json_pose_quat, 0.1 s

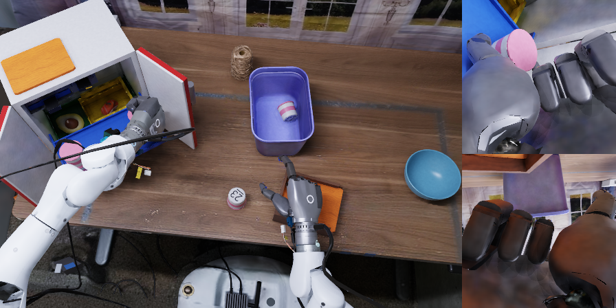R 471 -8 112, 65 50 -57, -76 49 -43, 75, tips -67 -120 237, -65 -208 237, -22 -139 132, -6 -145 127, 10 -152 120. L 572 368 184, 56 65 -52, 80 -60 11, 73, tips -61 127 223, -63 214 223, -24 151 121, -4 154 117, 18 153 117. Camera 25 59 1118, 44 5 -90, 11 -99 0
{"right": {"position": [0.471, -0.008, 0.112], "rotation": [0.461, -0.502, 0.731, 0.022], "gripper": 0.075, "thumb": [-0.067, -0.120, 0.237], "index": [-0.065, -0.208, 0.237], "middle": [-0.022, -0.139, 0.132], "ring": [-0.006, -0.145, 0.127], "little": [0.010, -0.152, 0.120]}, "left": {"position": [0.572, 0.368, 0.184], "rotation": [0.175, -0.769, -0.413, -0.456], "gripper": 0.073, "thumb": [-0.061, 0.127, 0.223], "index": [-0.063, 0.214, 0.223], "middle": [-0.024, 0.151, 0.121], "ring": [-0.004, 0.154, 0.117], "little": [0.018, 0.153, 0.117]}}

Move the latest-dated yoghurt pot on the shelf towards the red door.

{"right": {"gripper": 0.077, "thumb": [-0.067, -0.121, 0.237], "index": [-0.064, -0.207, 0.237]}, "left": {"position": [0.573, 0.368, 0.182], "rotation": [0.172, -0.769, -0.415, -0.454], "gripper": 0.031, "thumb": [-0.057, 0.140, 0.223], "index": [-0.058, 0.201, 0.224]}}
